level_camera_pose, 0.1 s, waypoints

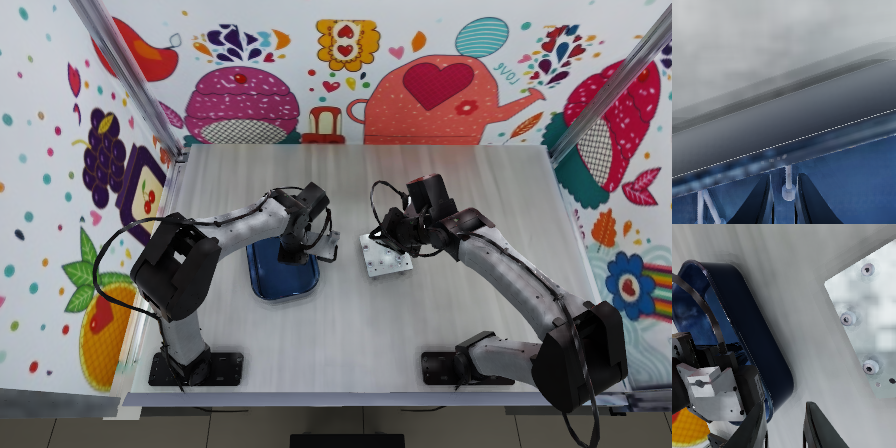R 98 745 351, -58 77 25, 72 63 -27, 20. L -86 863 355, 3 100 3, -10 3 -99, 13. Camera 901, 1 89 46, 100 -1 0
R525686338442577525572563473020 L478716339503600503490503401013

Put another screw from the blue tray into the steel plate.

R525686338442578525573563472020 L479719338504600500490501400014
